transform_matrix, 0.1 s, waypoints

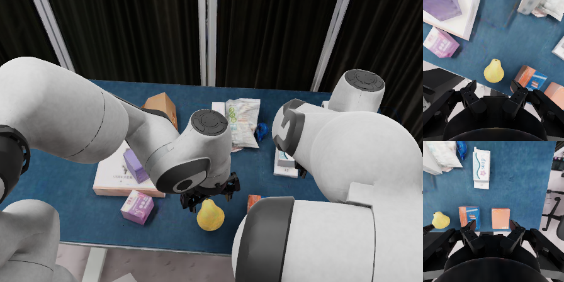R 368 -295 191, 0 0 -100, 7 -100 0, 84. L 287 -31 124, 0 0 -100, 48 -88 0, 85. Camera -150 -105 1007, 58 9 -81, 15 -99 -1
right matrix: 0.998 0.066 -0.003 0.368 0.066 -0.998 0.002 -0.295 -0.003 -0.002 -1.000 0.191; gripper: 0.084
left matrix: 0.876 0.482 -0.004 0.287 0.482 -0.876 0.002 -0.031 -0.003 -0.003 -1.000 0.124; gripper: 0.085

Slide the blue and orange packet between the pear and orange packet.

right matrix: 0.998 0.066 -0.002 0.369 0.066 -0.998 0.003 -0.296 -0.002 -0.003 -1.000 0.191
left matrix: 0.871 0.491 -0.001 0.287 0.491 -0.871 -0.003 -0.029 -0.003 0.002 -1.000 0.132
